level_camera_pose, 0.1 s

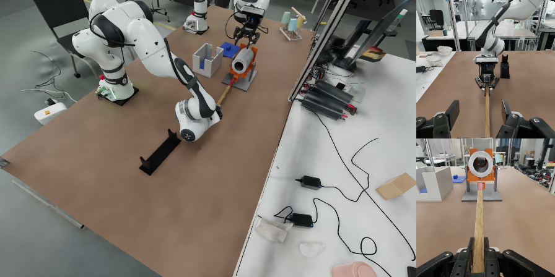R 96 775 762, 40 35 85, 91 0 -42, 17. L 219 530 1009, -39 37 -84, -91 0 42, 66. Camera 861, 5 82 58, 100 -7 0
R524694440540535585591500458017 L555632502461537416409500542066

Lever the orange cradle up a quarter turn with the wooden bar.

R524694440540535585591500458000 L554633503460537416410500543066
